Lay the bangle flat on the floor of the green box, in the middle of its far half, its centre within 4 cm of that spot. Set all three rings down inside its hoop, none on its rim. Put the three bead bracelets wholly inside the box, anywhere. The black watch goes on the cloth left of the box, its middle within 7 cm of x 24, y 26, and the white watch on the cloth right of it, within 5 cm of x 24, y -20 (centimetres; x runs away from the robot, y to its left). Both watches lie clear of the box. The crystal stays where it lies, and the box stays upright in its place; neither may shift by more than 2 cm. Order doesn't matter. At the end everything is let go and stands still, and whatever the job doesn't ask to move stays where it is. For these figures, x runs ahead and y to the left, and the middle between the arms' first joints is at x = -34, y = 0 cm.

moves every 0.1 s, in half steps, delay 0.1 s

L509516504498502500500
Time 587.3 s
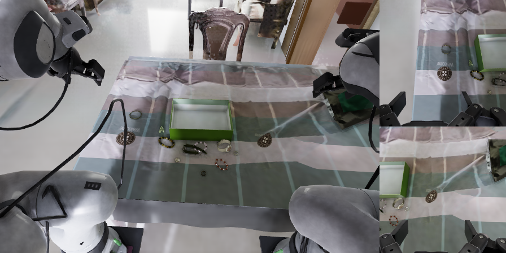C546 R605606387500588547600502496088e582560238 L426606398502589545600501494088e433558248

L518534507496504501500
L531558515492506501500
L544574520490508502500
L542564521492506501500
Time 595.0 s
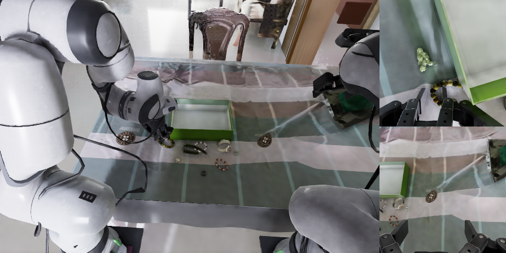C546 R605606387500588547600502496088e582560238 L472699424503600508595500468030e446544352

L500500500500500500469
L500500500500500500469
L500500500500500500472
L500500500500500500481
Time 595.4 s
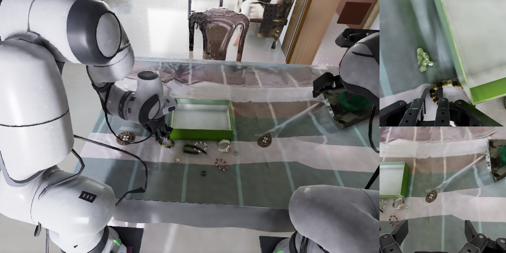C546 R605606387500588547600502496088e582560238 L472699424503600508595500468016e446544352

L498480498500500500486
L497462496500500500486
L494424491500500500487
L491390485
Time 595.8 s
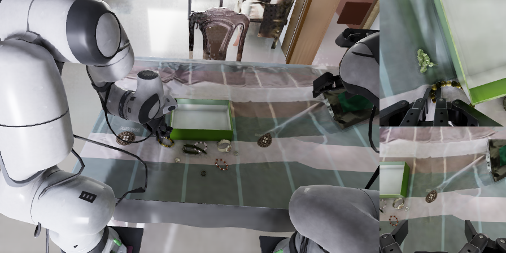C546 R605606387500588547600502496088e582560238 L472698424503600509595500468013e446543351

L492362477
L491346471
L507356472
L520372478
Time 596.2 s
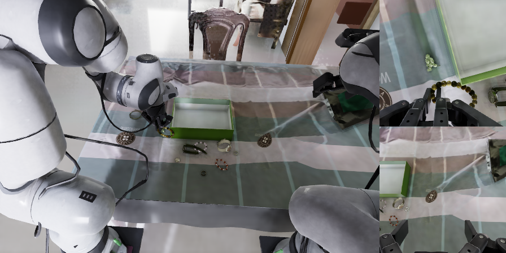C546 R605606387500588547600502496088e582560238 L472682426502600510595501469013e443537340

L543410490
L557442502
L572472513494500499490
L579490520494500499490
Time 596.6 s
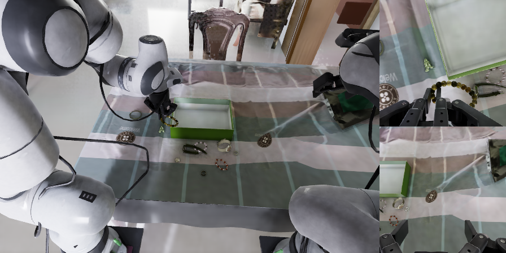C546 R605606387500588547600502496088e582560238 L477669426502599511595501468012e442534330

L580500528492500499490
L579504532492500501490
L578508536492500501490
L578508538494500501490
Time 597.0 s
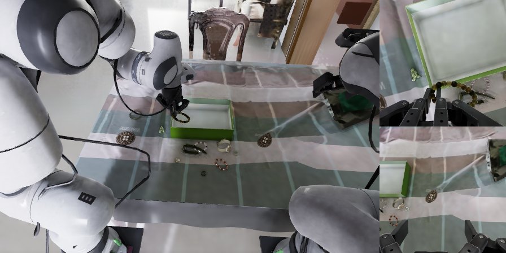C546 R605606387500588547600502496088e582560238 L490667431503599511595500468012e445536335

L578520536494500501490
L576532535494500501490
L564554529494500503490
L553574525494500503490
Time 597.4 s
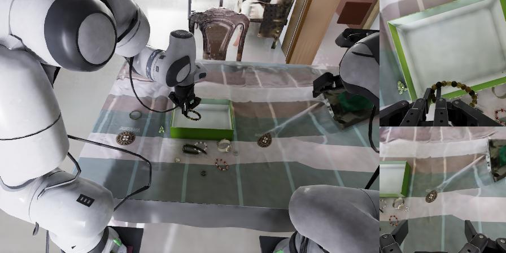C546 R605606387500588547600502496088e582560238 L500669436504599511595500468012e449539342

L538568519494500501490
L530576519
L522576518
L517576517
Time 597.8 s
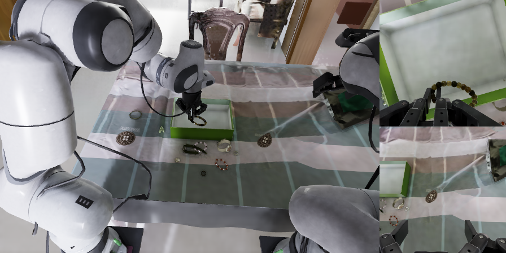C546 R605606387500588547600502496088e582560238 L507680438502600508595500468012e453545352

L514554512
L512546510
L512536510
L510534510
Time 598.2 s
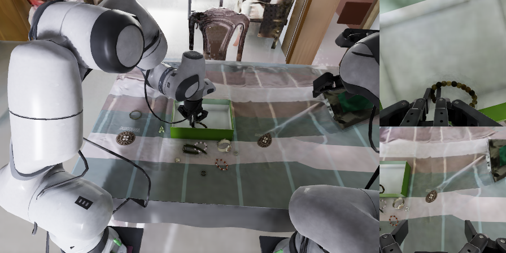C546 R605606387500588547600502496088e582560238 L508690439503600508595500468012e456550358

L508530509
L508528509
L505524507
L505516507
